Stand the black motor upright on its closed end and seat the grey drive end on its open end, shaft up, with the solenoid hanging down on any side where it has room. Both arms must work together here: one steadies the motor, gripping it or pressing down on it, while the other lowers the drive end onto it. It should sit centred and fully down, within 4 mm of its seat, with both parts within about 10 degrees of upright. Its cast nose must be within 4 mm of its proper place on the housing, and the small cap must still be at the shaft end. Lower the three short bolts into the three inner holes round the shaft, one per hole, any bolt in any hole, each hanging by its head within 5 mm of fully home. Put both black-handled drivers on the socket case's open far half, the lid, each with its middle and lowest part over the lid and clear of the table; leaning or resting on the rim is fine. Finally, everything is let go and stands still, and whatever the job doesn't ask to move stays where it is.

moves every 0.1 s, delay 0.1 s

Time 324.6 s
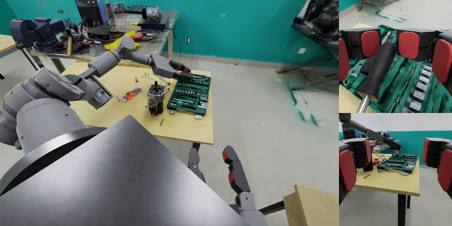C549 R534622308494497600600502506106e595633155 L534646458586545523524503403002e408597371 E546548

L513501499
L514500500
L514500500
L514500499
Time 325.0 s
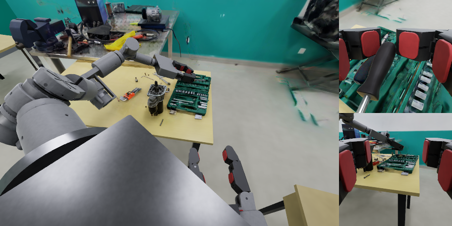C549 R534622308494497600600502506106e595633155 L539647458586545523524503403002e411598372 E546548

L514500499
L514500499
L511500499
L510500500
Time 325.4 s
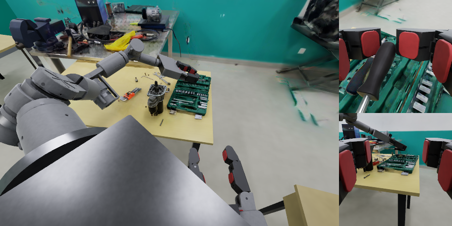C549 R534622308494497600600502506106e595633155 L545647458586545523524503403002e415598373 E546548

L512502500
L514502499
L514502499
L513502500
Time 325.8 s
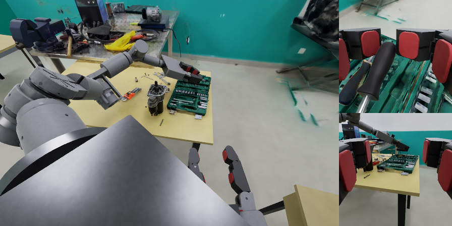C549 R534622308494497600600502506106e595633155 L550649457586545523524503403002e419598373 E546548

L512501500
L510500500
L508502499
L507503500
